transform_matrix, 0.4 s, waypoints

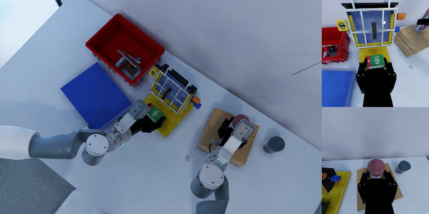R 700 -214 121, 85 2 -52, 1 -100 -1, 47. L 584 32 76, 82 -17 -55, -20 -98 0, 58. Camera 383 -143 1030, 23 17 -96, 60 -80 0
right matrix: 0.519 0.012 0.855 0.700 -0.001 -1.000 0.015 -0.214 0.855 -0.009 -0.519 0.121; gripper: 0.047
left matrix: 0.533 -0.201 0.822 0.584 -0.113 -0.980 -0.167 0.032 0.838 -0.004 -0.545 0.076; gripper: 0.058

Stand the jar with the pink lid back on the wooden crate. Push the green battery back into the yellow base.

right matrix: 0.518 0.012 0.855 0.700 -0.001 -1.000 0.014 -0.214 0.855 -0.008 -0.518 0.120; gripper: 0.002
left matrix: 0.533 -0.204 0.821 0.583 -0.116 -0.979 -0.168 0.032 0.838 -0.006 -0.545 0.075; gripper: 0.017
